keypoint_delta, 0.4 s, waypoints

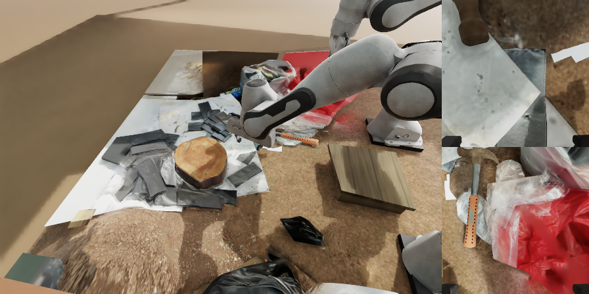R 443 425 897, -1 100 2, 23 -1 97, 78. L 121 688 697, 0 100 -1, 85 -1 -53, 78. Camera 749, 0 71 70, 100 -1 0

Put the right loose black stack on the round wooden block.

L507548505499501500500500501
